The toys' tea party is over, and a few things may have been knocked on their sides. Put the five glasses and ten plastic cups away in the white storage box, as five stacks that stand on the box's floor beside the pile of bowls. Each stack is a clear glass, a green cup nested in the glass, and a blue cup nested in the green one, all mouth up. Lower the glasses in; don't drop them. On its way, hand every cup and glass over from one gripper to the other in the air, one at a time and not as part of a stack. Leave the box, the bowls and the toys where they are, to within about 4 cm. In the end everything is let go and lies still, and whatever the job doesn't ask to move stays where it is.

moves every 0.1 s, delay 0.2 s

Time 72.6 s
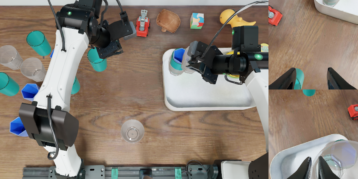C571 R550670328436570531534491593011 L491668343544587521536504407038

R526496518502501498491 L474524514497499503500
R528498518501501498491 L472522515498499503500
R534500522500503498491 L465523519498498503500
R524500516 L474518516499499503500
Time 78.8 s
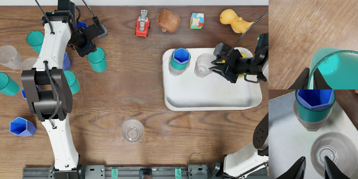C571 R576692336439572532544497590024 L465700359536592514550494414007

R501490502504499498500 L498458508508500499494
R501491502503499498500 L499460505507500499494
R501495501 L499461505507501499494
L499464504507501499494
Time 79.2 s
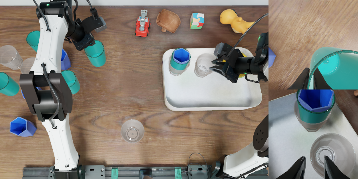C571 R576690336439572533543495590024 L465690360536592517550496414007

L499469504507501499494
R501502499 L499474503506500499494
R501502499 L499474503506500499494
L499474502506501499494
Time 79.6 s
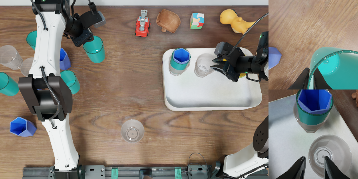C571 R576689337439572534542493590024 L465684360536591519550498414007

L499473503506500499494
L499473502506500499494
L499476502505500499494
L499480502504500499494
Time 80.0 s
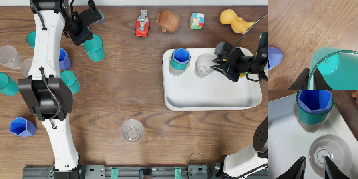C571 R576689336440572533542493591024 L465681361536591521550499414007

L499483502504501499494
L499487503504501499494
L499489502503500499494
L499489502503500499494
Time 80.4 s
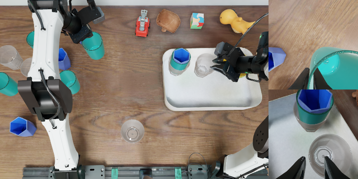C571 R576689336440573533542493590024 L465678361536591522550501414007

L499490501503501499494
L499492501
L499495500
L499496500
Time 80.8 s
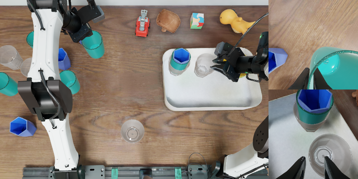C571 R576689336440573533542493590024 L465676361536590523550502414007

L499498500
L499498500
L499498500
hold
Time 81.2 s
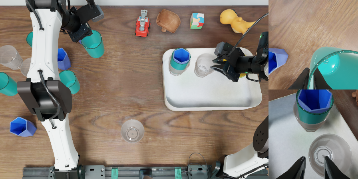C571 R576689336440573533542493590024 L465676361537590524550502414007

hold
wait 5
R487494496502501502500 L509497493499498499494
R474487491503502504500 L517494487498497498494
R463480486504503507500 L525492480497496497494
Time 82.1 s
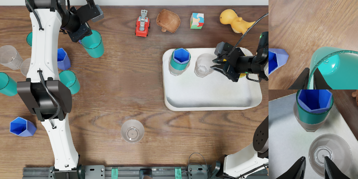C571 R576689336440573534542493590024 L465676361537590524550502413007

R465480489503502507500 L525489482499496497494
R462481488501502509500 L527487481499495496494
R460483487501502509500 L526489479498494496494
R455481483501502510500 L527491476496494496494
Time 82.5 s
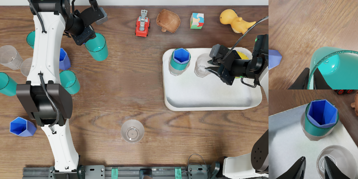C571 R570685333439570539544489589024 L468675358538590523552500415007

R464482486500503509500 L524492480497495497494
R465482486499503510500 L524492480497494497494
R462484485500503510500 L524492478497494496494
R457483482500503511500 L527492475496493496494
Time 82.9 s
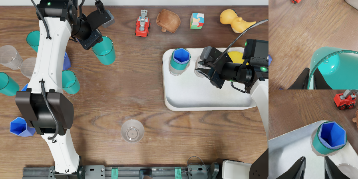C571 R558679330436563544546486588024 L476672352540589523556497417007

R467486485498503509500 L522492480497494497494
R469487486497504508540 L522493480497494497494
R467488486498505508540 L523494479496494497494
R461486483500505508540 L526495475495493496494
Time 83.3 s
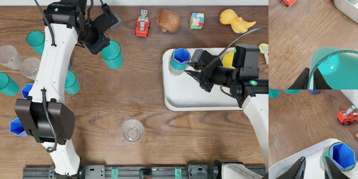C571 R547672326431556547548486587035 L482670347541588523559493420007

R472489487498505507529 L521495480497494497494
R473490488497506507518 L520494479497494497494
R471490489498506507500 L521494478497493497494
R466487486500506507500 L524495476496493497494
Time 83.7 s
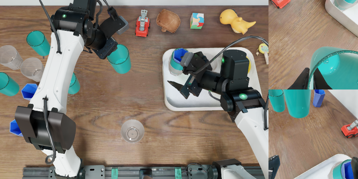C571 R536667321428549550550485585090 L489668342543587523562489423007

R474490490499506506500 L520496479496494498494
R479493492498507506500 L516497482497494498494
R482495494498506505500 L513499484497494499494
R483495493499505505500 L512499485497495499494
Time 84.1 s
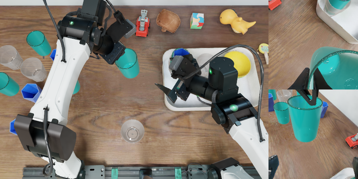C571 R526661317426543553552486584092 L495666336545586522565485426007

R485494495499505504500 L511499486498496500494
R488496495499505504500 L508500488498496500494
R490496497500504503500 L507500489499496500494
R491496497500504503500 L506500490499497500494
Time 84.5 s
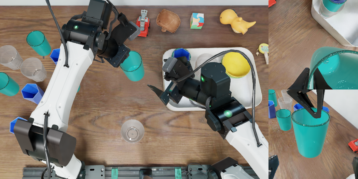C571 R520659315426540555554487583092 L499665333546586522567482428007

R491497497500503503500 L506500490499497501494
R491497496500503503500 L506501490
R492497496500502503500 L506502490
R493498496500502502500 L504502491499498501494
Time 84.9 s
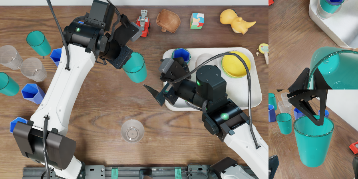C571 R518658315426538556556488582092 L500664332547586522568481429007

R495499497 L503502493
R497500498 L502502494
R498500499 L501502494
R497499498 L501502494
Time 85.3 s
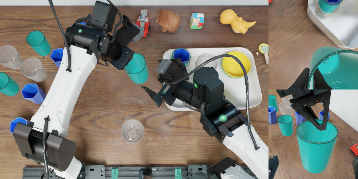C571 R516657314426537557557488582092 L501664331547586522569480430007

R498500498 L502502494
L501501496
L500500498
hold
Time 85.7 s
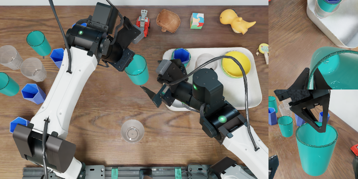C571 R516657313426536557557489581092 L502665330546586522569480430007

hold
hold
hold
hold
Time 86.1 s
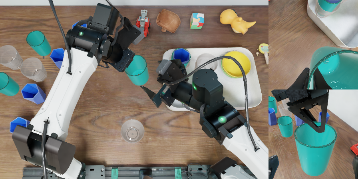C571 R516657313427536558558489581092 L501665329546586522570481431007

R491504508501500502500
R482508516501500504500
R476516521
R476525522495501500500
R477520521497501499500
R477512522
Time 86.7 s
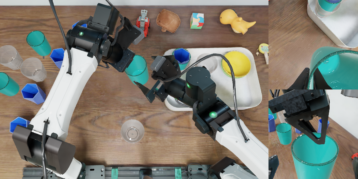C571 R510658318424531558557489581092 L501665329546586522570481431007

R484503517
R491496512
R496493508
R496492508
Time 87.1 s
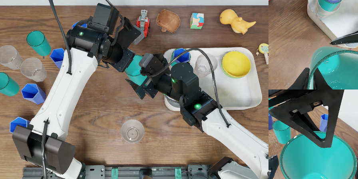C571 R504665322425534557557490581092 L501665329546586522570481431007

R496492507
R496493507
R497496505
R498499503
